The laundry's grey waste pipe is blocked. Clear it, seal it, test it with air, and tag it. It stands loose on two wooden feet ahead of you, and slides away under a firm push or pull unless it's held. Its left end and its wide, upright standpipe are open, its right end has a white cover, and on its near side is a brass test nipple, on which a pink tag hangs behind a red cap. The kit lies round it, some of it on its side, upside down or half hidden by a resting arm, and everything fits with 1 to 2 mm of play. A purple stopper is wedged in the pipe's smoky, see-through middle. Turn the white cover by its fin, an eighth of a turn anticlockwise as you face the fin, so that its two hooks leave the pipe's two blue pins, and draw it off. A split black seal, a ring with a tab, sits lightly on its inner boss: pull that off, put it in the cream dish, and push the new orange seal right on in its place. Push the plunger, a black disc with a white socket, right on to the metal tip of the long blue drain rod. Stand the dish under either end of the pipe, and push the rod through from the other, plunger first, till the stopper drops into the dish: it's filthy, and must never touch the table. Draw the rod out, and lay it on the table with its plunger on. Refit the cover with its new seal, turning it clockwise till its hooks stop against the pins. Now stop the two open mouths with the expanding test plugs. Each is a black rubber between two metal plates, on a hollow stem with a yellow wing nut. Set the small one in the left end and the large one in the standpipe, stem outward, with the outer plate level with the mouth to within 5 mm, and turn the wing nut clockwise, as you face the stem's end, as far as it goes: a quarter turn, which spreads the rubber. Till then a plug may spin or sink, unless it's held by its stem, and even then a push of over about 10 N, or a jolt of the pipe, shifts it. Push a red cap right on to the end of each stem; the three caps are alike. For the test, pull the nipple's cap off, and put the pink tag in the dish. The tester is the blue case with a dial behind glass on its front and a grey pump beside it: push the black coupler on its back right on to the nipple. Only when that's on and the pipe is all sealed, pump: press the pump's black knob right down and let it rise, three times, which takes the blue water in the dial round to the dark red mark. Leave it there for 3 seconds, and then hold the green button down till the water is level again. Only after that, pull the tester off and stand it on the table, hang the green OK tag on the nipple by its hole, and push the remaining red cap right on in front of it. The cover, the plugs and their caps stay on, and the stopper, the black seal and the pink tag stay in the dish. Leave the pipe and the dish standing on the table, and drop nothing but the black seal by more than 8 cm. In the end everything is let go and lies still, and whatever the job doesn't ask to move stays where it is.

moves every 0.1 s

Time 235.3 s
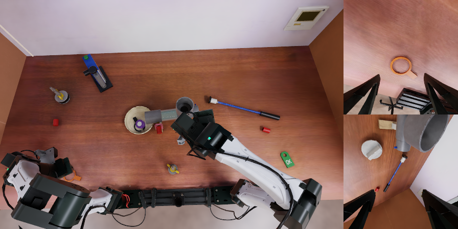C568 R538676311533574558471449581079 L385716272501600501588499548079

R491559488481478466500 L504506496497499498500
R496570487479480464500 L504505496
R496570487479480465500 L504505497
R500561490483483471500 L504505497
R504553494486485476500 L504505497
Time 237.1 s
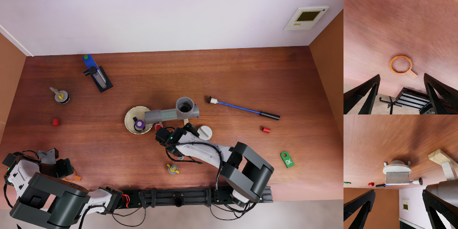C568 R537707309555569548436498576079 L385717271502600499587499549079

R506505497499498497500
R506505497499499497500
R506504497499499497500
R505504497499499498500
R505504497
R505504497499499497500
R505503497499499498500
R505503497
R504503497
R505503497
R505503497
R505503497
R505503497
R505503497
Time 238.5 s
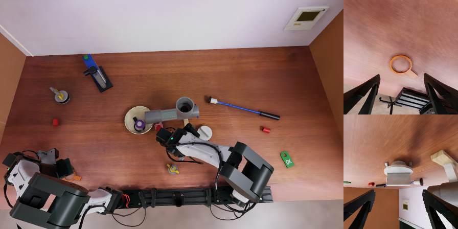C568 R537708309555568548435499576079 L385717271502600499587499549079

R503502498
hold
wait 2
L500504500
L500508499
L500514498
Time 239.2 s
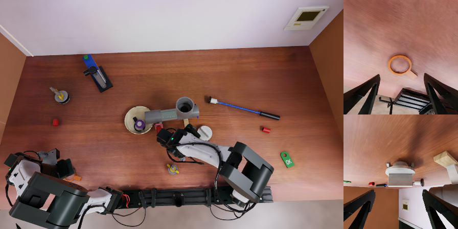C568 R538708308556568548435500576079 L386719271503600498587498549079

L498516499
L498515498
L498513498
L498510499
L498509499
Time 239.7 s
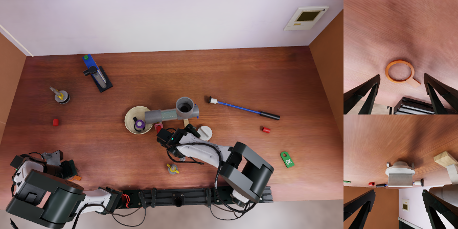C568 R538708308556568548435500576079 L386725270503600498587498550079

L497507499
L498506499
L498506499
L498505499
L498505500500500500500
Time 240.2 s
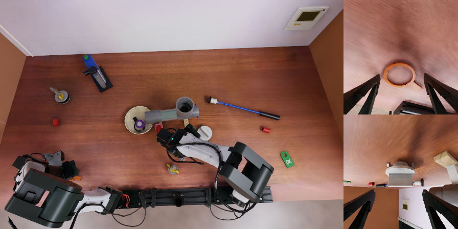C568 R538708308556568548435500576079 L386727270503600498587498550079

L498505499
L498504499
L498504499
L498505499
L498505500
L498504500
L498504499
L498504499
L498504500
L498505500
L498505499500500500469
L498504499500500500469
L501504500501500499484
L501504500501500499494
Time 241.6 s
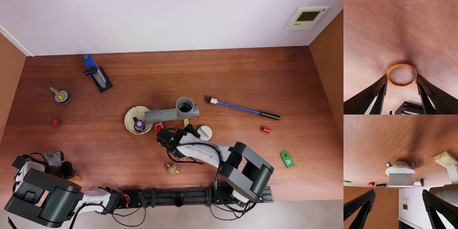C568 R538708308556568548435500576079 L385727270502600497587500550053

L501504500501500499495
L501504500501500499495
L501504500501500499505
L501504500
L501504500
L501504500
L501504500
L501504500
L501504500
L501504500
R503503503499499499500 L501504500
R505505506499498498500 L501504500
R509509509499497497500 L501504500
R511511510498498497500 L501504500
R511511509498498497500 L501504500
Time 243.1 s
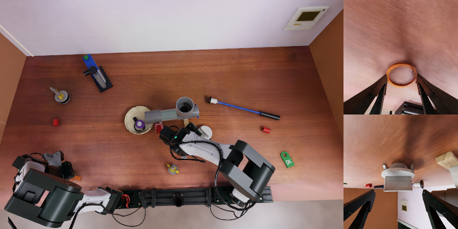C568 R540711311554568549434499575079 L385727270502600497587500550053

R509508506498498497500 L501504500
R508508504498499497500 L501504500
R507508504 L501504500
R506508504 L501504500
R507509503499500498500 L501504500
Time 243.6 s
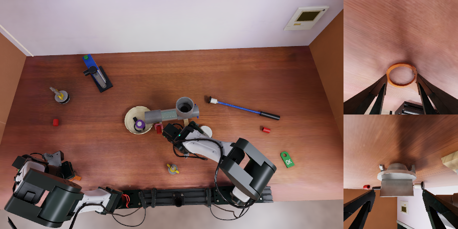C568 R542713314554568549433499574079 L385727270502600497587500550053

R506509502 L501504500
R506508502499501498500 L501504500
R505508502 L501504500
R505507501 L501504500
R504507500 L501504500
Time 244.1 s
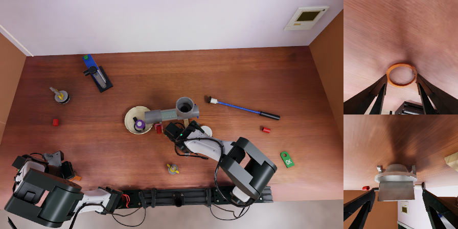C568 R543714315554568549434498575079 L385727270502600497587500550053

R504506499 L501504500
R503506499 L501504500
R503506499 L501504500
R503506500 L501504500
R503506500 L501504500
R503506499 L501504500
R503506499 L501504500
R503506499 L501504500
R503506499 L501504500
R503506499 L501504500
R502506499 L501504500
R502506500 L501504500
R502506500 L501504500
R502505500 L501504500
R502505500 L501504500
R502506499 L501504500
R502506499 L501504500
R502506499 L501504500
R502506500 L501504500
R502505499 L501504500
R502504500 L501504500
R501503500 L501504500
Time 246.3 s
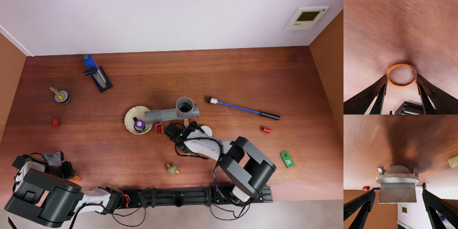C568 R544715314555568549434499575079 L385727270502600497587500550053

R501503500 L501504500
R498503502499501500463 L496495504502500502500
R494502505499501501463 L490486509503501505500
R494502505500501501483 L491478510505501505500
R494502505500501502490 L492470511506501505500
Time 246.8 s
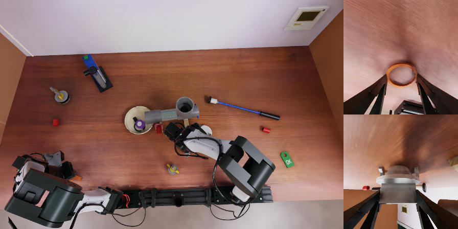C568 R543715315555568549434500575054 L387726269503600497587499550053

R495502504499501502490 L505463514510503503500
R495502503499501502490 L517461517514504501500
R495496503500501502490 L534457521519506499500
R494489503501500503490 L547457524522507497500
R493481503500501505490 L558459523523508494500
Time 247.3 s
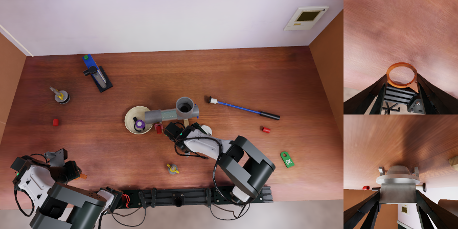C568 R544715314555568548434501575054 L400712272508599510588489546053

R492473501500502507490 L560460523523508491500
R484466496497503517490 L560459523522508489500
R477464491493505526490 L558457524521507489500
R470464483489508537490 L560457524519507486500
R465465477486509544490 L560456523517506484500
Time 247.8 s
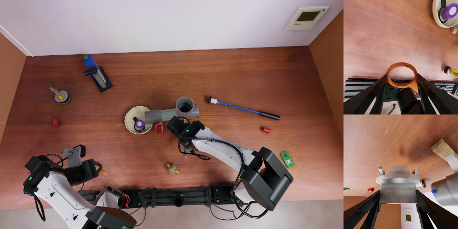C568 R541704310541582539438494579054 L428698276529593524588464532053

R462465473483510549490 L560453523515504481500
R461463471482510551490 L560449524514503480500
R461465469481510551490 L561448524511502478500
R461466465480510550490 L563447522508502476500
R461463464479510551490 L565447519502503474500
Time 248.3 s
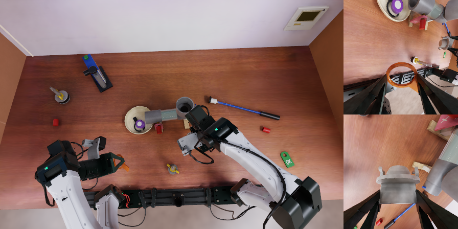C568 R531694301492598521460478589054 L455683280556580522578441517053

R462461463478510551490 L568447516497504472500
R465462462476509551490 L569447513494505472500
R465461462475509550490 L568448512491507472500
R466460463474510550490 L567448509488509474500
R468458463473510550490 L566449508486511475500
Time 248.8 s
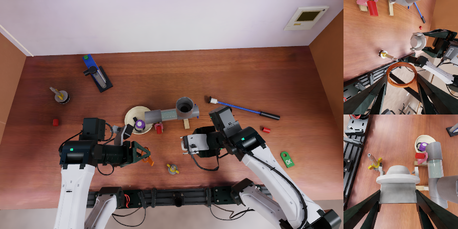C568 R520684290441580508489482598054 L482670284578563502562423511053

R472460465472511547490 L558458506487509480500
R475462466471510544490 L550467504489507485500
R480468469474508538490 L537476500495505489500
R484473472477505532490 L528482499500504491500
R489480476483501523490 L517484498501502493500
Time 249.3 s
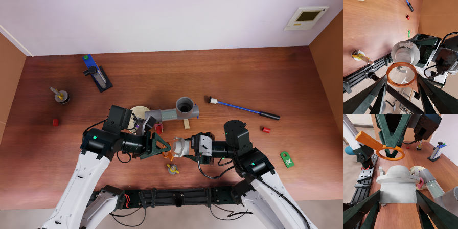C568 R510673284410542512510494599054 L499664286584553490554416511053

R491485479488497517490 L511488495500501495500
R493490482491496511490 L506489495499501496500
R495493485492495507490 L505490495500501496500
R496494487493495505490 L504490495501501496500
R496494489495495504490 L504490495501502496500
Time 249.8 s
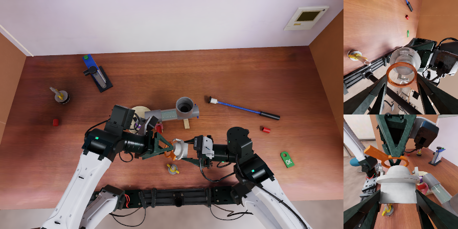C568 R508671282406533511512501599054 L500664286585552489553416513053

R497494489496495503490 L503491495502502496500
R497493490497495503490 L503490495502502496500
R497493490498495503490 L503490495502502496500
R497493490498495503490 L503490495502502496500
R497493490498495503490 L503490495502502496500
R497494490498495503490 L503490495502502496500
R497494490498495503490 L503490495502502496500
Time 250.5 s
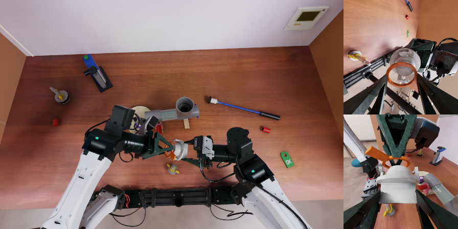C568 R508671281406533510512503599054 L500664286585552489553416513053

R497494492498496502490 L503491495502502496500
R498495493499496502490 L502492497501501497500
R498495493499496502490 L502495499
R498495494499496502490 L501496500
R498495494499497502490 L501497500
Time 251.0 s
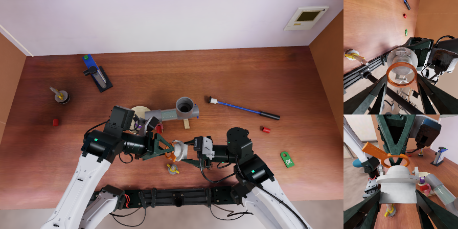C568 R508671280406532509511503599054 L501662285586550489552415511053

R498496494499497502490 L501497500
R498496495499497502490 L501497500
R498496495499497502490 L501497500
R498496494499497501490 L501497500
R498497494499497501490 L501497500
R498496495499497501490 L501497500
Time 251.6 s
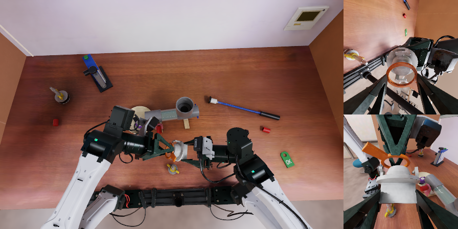C568 R508671280406532509510503599054 L501662285586550488551415512053

R499496495499497501490 L501498500
R498496495499497502490 L501498500
R498496495499497502490 L500498500
R499496495499497501490
R499497495499497501490
R498497495499497501490
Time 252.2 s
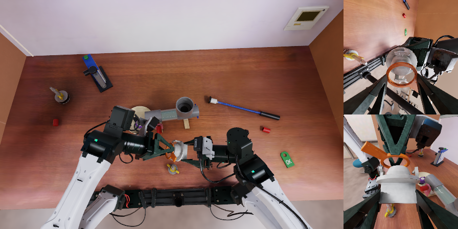C568 R508671280406532509510503599054 L501662285586550488551415511053

R498496495499497501490
R499496495499497501490
R499496495499497501490
R498496495499497501490
R498496495499497502490
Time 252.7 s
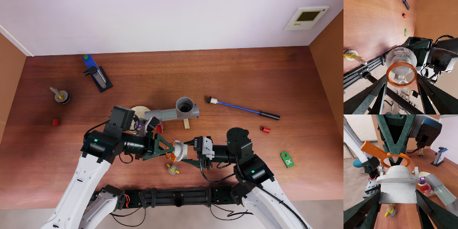C568 R508671280406532509510503599054 L501662285586550488551415511053

R498496495499497502490
R498496495499497501490
R499497495499497501490
R499496495499497501490
R498496495499497502490
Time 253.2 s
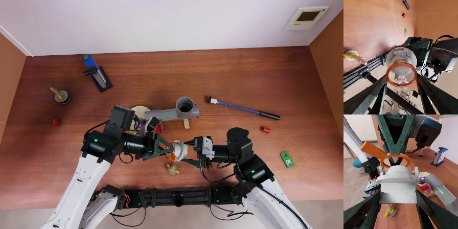C568 R508671280406532509510503599054 L501662285586550488551415511053

R498496495499497502490
R498496495499497501490
R499497495499497501490
R499497495499497501490
R498496495499497501490
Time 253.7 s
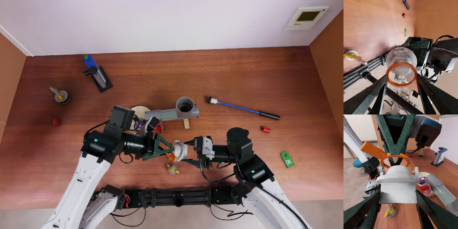C568 R508670280406532509510503599054 L501662285586550488551415511053

R498496495499497501490
R499496495499497501490
R499496495499497501490
R498496495499497501490
R498496495499497502490
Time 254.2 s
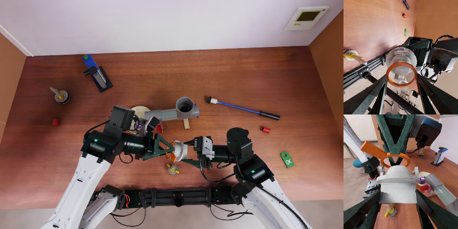C568 R508671280406532509510503599054 L501662285586550488551415511053

R498496495499497502490
R498496495499497501490
R499496495499497501490
R498496495499497501490
R498496495499497502490
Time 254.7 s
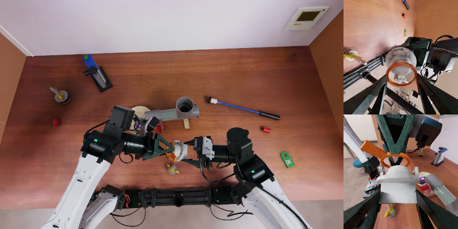C568 R508671280406532509510503599054 L501661285586550489551415511053

R498496495499497502490
R499497495499497501490
R499497495499497501490
R498496495499497501490
R499497495499497501490
